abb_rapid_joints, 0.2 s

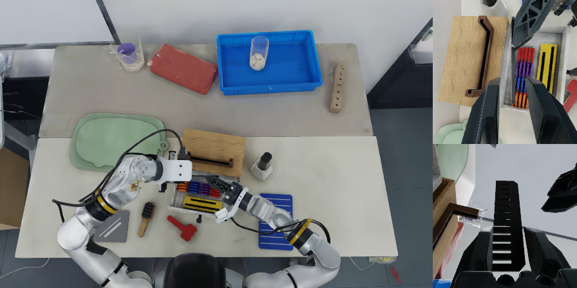R joints -38 -68 45 -25 -37 -10 -6, 293 -15 190, 52 85 -2, -19 14 97, 27. L joints -107 69 -74 -7 -60 40 -58, 291 39 239, 16 -61 -78, -98 2 -21, 20. Camera 56 -44 1085, 35 1 -94, 1 -100 -1
T_ROB_R: MoveAbsJ [-38.4,-68.5,44.9,-24.8,-37.0,-9.7,-5.8], vmax, fine, tool0;
T_ROB_R: g_MoveTo 26.7;
T_ROB_L: MoveAbsJ [-107.2,69.5,-73.5,-6.5,-60.1,39.9,-57.9], vmax, fine, tool0;
T_ROB_L: g_MoveTo 20.4;

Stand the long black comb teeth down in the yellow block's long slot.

T_ROB_R: MoveAbsJ [-39.1,-69.1,44.1,-24.8,-37.1,-10.2,-6.2], vmax, fine, tool0;
T_ROB_R: g_MoveTo 0.0;
T_ROB_L: g_MoveTo 20.0;
